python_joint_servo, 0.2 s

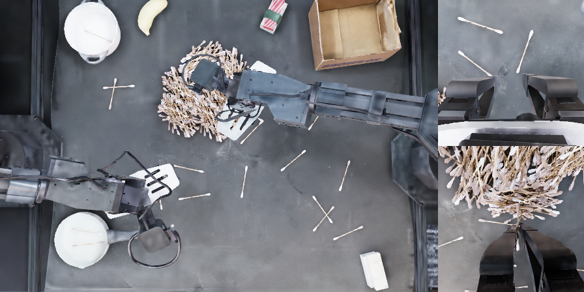R joints -14 22 0 -1 69 18, 103 -47 65, 0 -4 -100, 85 -52 2, 1. L joints -11 -2 37 2 47 52, -49 149 62, 0 -15 -99, -44 89 -13, 29. Camera -9 7 858, 5 1 -100, 0 -100 -1
right.servo_j([-0.252, 0.382, -0.003, -0.016, 1.210, 0.312])
right.gripper.move(0.001)
left.servo_j([-0.185, -0.032, 0.638, 0.032, 0.813, 0.900])
left.gripper.move(0.029)

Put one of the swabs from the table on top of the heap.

right.servo_j([-0.285, 0.436, -0.083, -0.020, 1.217, 0.306])
right.gripper.move(0.000)
left.servo_j([-0.248, 0.080, 0.550, 0.003, 0.923, 1.093])
left.gripper.move(0.028)
